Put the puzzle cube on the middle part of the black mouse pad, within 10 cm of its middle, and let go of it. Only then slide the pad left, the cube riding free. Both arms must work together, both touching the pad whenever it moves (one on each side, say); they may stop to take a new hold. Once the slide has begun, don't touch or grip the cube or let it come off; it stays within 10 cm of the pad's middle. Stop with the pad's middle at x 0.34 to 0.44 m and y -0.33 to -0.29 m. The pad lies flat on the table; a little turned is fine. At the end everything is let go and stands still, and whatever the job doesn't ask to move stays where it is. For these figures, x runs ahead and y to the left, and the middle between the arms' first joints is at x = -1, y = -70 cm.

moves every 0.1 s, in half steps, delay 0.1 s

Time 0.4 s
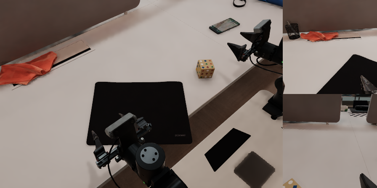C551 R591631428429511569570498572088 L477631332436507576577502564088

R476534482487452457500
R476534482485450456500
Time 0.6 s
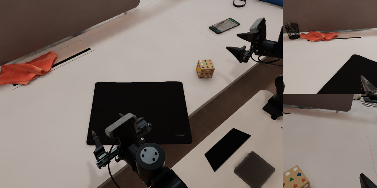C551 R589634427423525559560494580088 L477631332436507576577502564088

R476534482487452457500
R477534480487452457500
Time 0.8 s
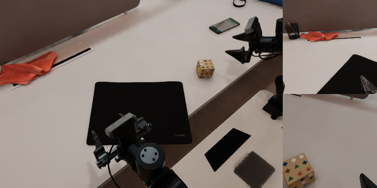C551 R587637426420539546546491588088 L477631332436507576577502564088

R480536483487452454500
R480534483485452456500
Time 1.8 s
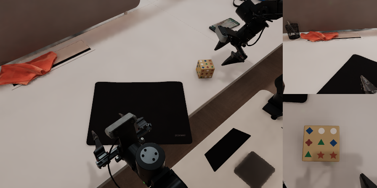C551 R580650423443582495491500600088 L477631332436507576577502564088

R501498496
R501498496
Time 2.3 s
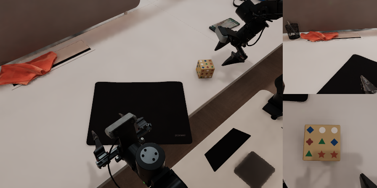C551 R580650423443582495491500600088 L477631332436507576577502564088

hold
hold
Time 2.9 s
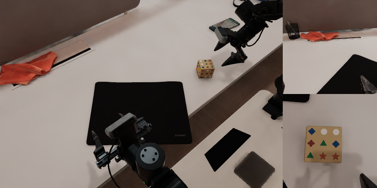C551 R579651422443582494489500599088 L477631332436507576577502564088

R460564500500508500500
R458562503500508500500
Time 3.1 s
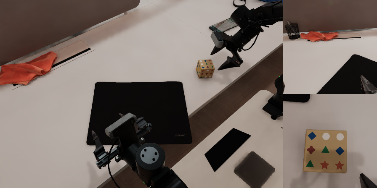C551 R576656421443582493489501599088 L477631332436507576577502564088

R461556506
R468542507
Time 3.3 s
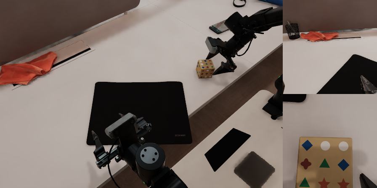C551 R572662421443582493490501599088 L477631332436507576577502564088

R476534506
R486518507502504501460
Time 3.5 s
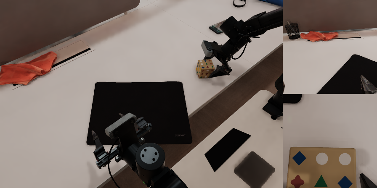C551 R569666421443582494491501600088 L477631332436507576577502564088

R496510505503502500460
R500504503501502498460
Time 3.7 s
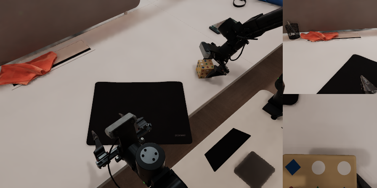C551 R568667421443582494491500600066 L477631332436507576577502564088

R502504501501502498460
R503504503500502500460
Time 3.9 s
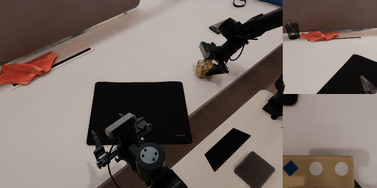C551 R568667421443582495491500600057 L477631332436507576577502564088

R503504503500502500460
R502504501
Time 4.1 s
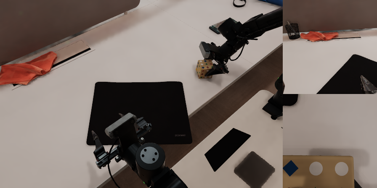C551 R568667421442582495491500600057 L477631332436507576577502564088

R502504501
R504504501
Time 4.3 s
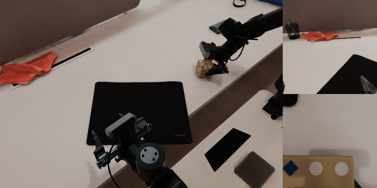C551 R567667421442581495491500600057 L477631332436507576577502564088

R504504501
R504504501
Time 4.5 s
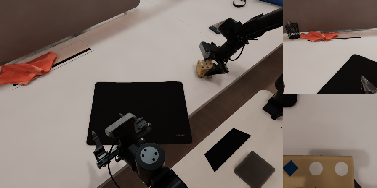C551 R567667421442581495491500600057 L477631332436507576577502564088

R503504500
R503504500
R503504500
R503504500
R503504500
R503504500
R503504500
R503504500
R498484496
R494466492
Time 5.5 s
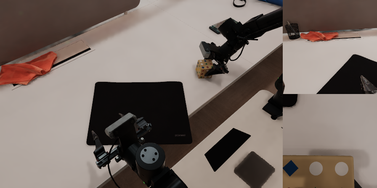C551 R568667421442581495492500600057 L477631332436507576577502564088

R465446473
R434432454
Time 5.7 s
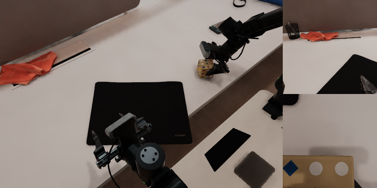C551 R567665420445583496492499600057 L477631332436507576577502564088

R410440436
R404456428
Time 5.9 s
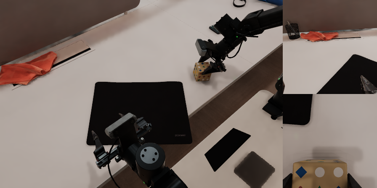C551 R560659415444583496490498600057 L477631332436507576577502564088

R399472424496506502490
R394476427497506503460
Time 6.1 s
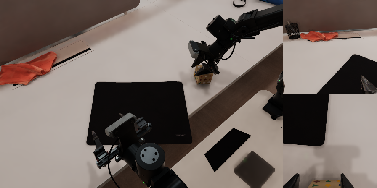C551 R551657408444583495490499599034 L477631332436507576577502564088

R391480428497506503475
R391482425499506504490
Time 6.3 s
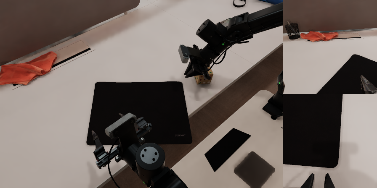C551 R542656401445584496490499600005 L477631332436507576577502564088

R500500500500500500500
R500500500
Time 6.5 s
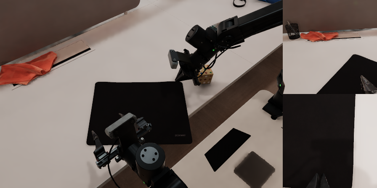C551 R535656395445584496491499600000 L477631332436507576577502564088

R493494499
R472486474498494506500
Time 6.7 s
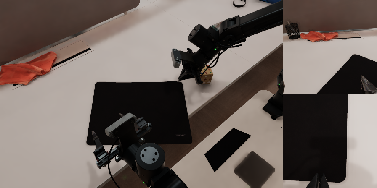C551 R537657397447585498492498600000 L477631332436507576577502564088

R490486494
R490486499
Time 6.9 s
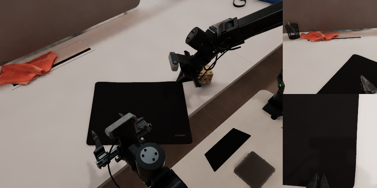C551 R535657395447585496490498599000 L477631332436507576577502564088

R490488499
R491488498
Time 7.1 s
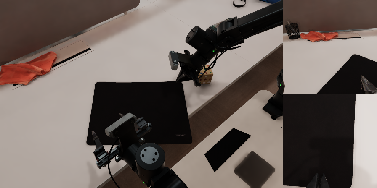C551 R535657396447585497491498600000 L477631332436507576577502564088

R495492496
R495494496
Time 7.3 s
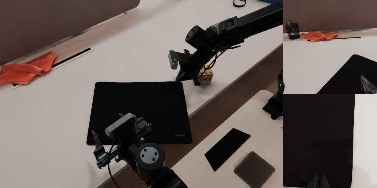C551 R535656396446584497491498600000 L477631332436507576577502564088

R497496497
R498496499
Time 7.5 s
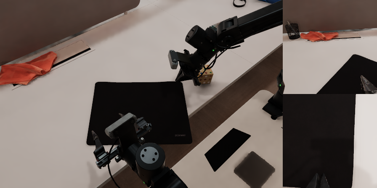C551 R535656395446584496491499600000 L477631332436507576577502564088

hold
hold
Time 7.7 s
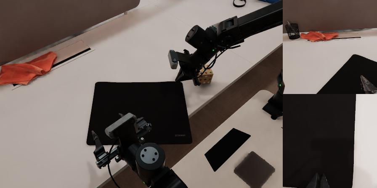C551 R534656395446584496491499600000 L477631332436507576577502564088

R505482504502500501540
R513466506502500501540
R541462520500500500540
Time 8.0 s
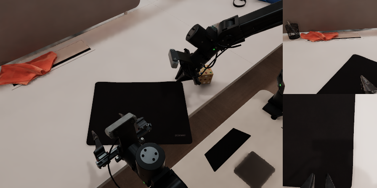C551 R535654396445583496491499600019 L477631332436507576577502564088

R569468530500500497540
R594484538500496497540
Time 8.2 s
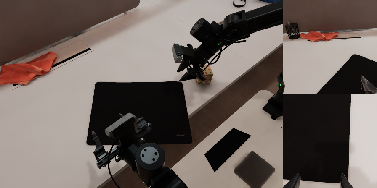C551 R538649397443582496491499600049 L477631332436507576577502564088

R605496540500494497530
R608504540498490499515
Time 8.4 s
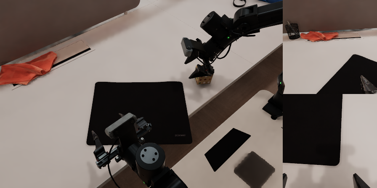C551 R547647402443582496492499600077 L477631332436507576577502564088

R607508539497488500505
R600512533497488500500
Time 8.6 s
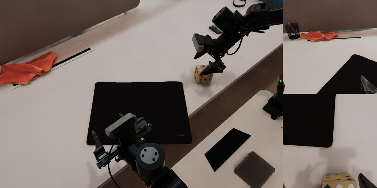C551 R557647407443582495491499600085 L477631332436507576577502564088

R593514530497488500500
R572512520497490500500
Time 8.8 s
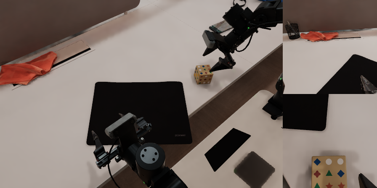C551 R567647412442581495490500600085 L477631332436507576577502564088

R555512510497490500500
R530508499497492500500
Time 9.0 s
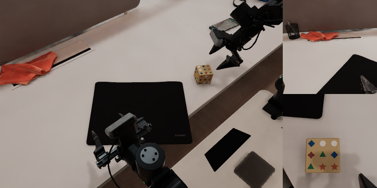C551 R573648414441581494489500599085 L477631332436507576577502564088

R512506492497494500500
R503504490
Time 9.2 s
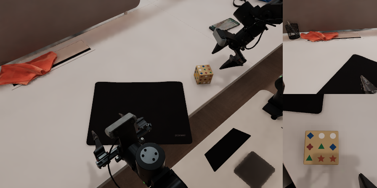C551 R575648415441581493487500599085 L477631332436507576577502564088

R504506493
R502506494
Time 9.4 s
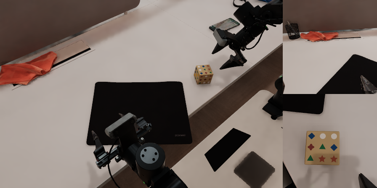C551 R575648415441580492487500599085 L477631332436507576577502564088

R502506494
R502504494
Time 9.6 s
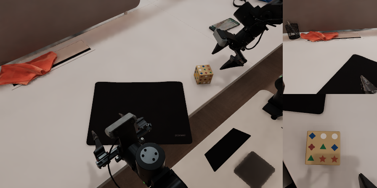C551 R575648414441580492486500599085 L477631332436507576577502564088

R501504496
hold
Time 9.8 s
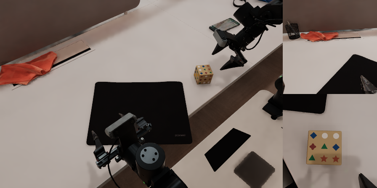C551 R575648414441580491486501599085 L477631332436507576577502564088

hold
hold
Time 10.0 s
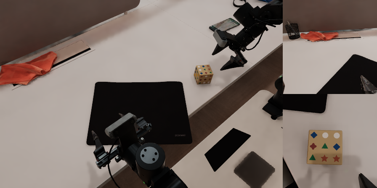C551 R575648414441580491486501599085 L477631332436507576577502564088

hold
R493516499500500497500
R486532498501502496500
R473554501504504495500
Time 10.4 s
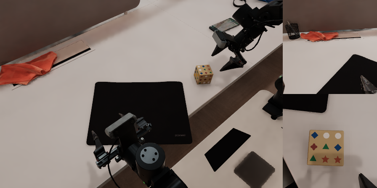C551 R575650413442581490485502599085 L477631332436507576577502564088

R464566506505508497500
R459564507504508498500
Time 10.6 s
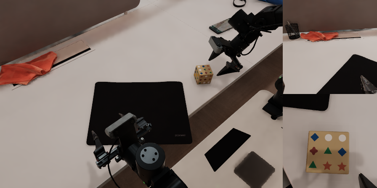C551 R572656412444582490485502599085 L477631332436507576577502564088

R460556510504506501500
R467540511504504501500
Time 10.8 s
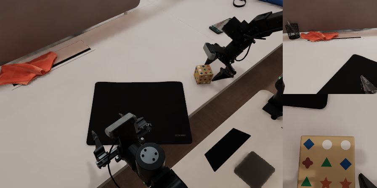C551 R569663412444582490486502599085 L477631332436507576577502564088

R474530509504504501500
R482514508504504501460
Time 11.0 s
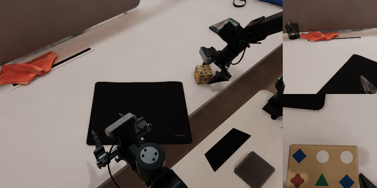C551 R566667412444582490486502599085 L477631332436507576577502564088

R493506508504504501460
R496500507504502501460
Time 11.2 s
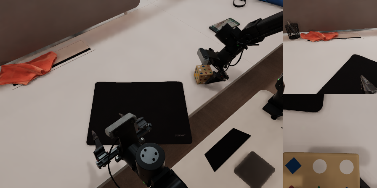C551 R565668412444582491487502599065 L477631332436507576577502564088

R499500504503502500460
R499500504504502498460
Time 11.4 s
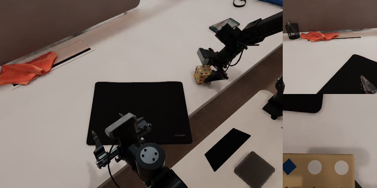C551 R565668412443582491487501599057 L477631332436507576577502564088

R500500506504502498460
R500500506
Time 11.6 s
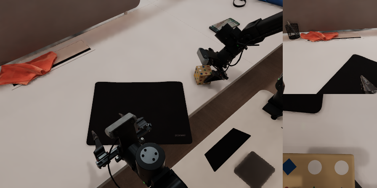C551 R565668412443582492487501599057 L477631332436507576577502564088

R500500506
R502500504
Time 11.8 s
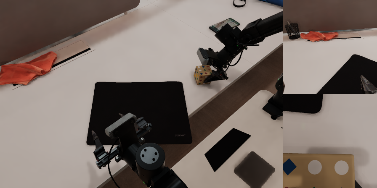C551 R565668412443582492487501599057 L477631332436507576577502564088

R502500504
hold
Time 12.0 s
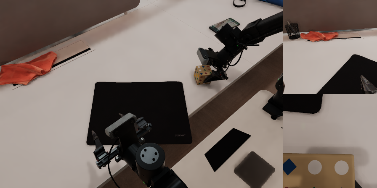C551 R565668413444582492487500599057 L477631332436507576577502564088

hold
hold
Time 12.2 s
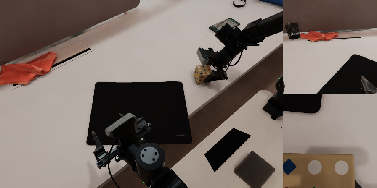C551 R565668413444582493487500599057 L477631332436507576577502564088

R496480499
R491460495
R458442469
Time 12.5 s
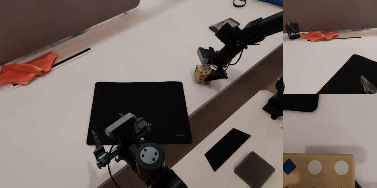C551 R565666413445583495488498599057 L477631332436507576577502564088

R429436447495500503490
R405448429493502505490
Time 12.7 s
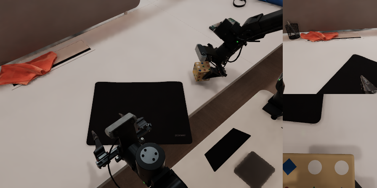C551 R560661411445583495488497599057 L477631332436507576577502564088

R395462426493506502490
R390480422494506500490
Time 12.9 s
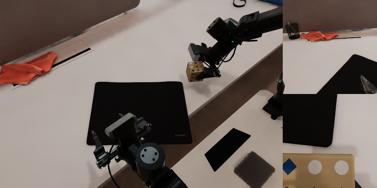C551 R551657404445583495488498599057 L477631332436507576577502564088

R386482424495506503490
R386490424496506505490
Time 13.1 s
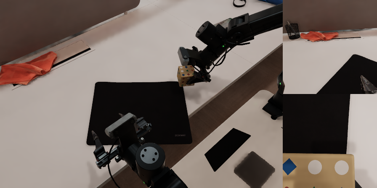C551 R541655397446584496489498599057 L477631332436507576577502564088

R384492424496506505490
R384498424496506505490
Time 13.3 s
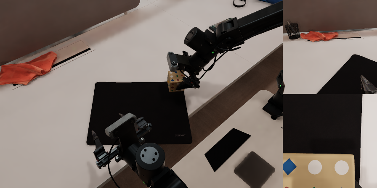C551 R530655390446584497490498599057 L477631332436507576577502564088

R384504424496504505490
R392520426496504502490
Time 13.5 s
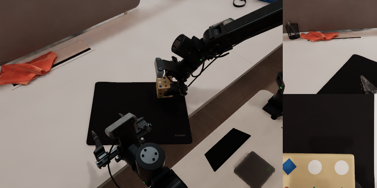C551 R519656383445584497492498600057 L477631332436507576577502564088

R398530428
R428542446
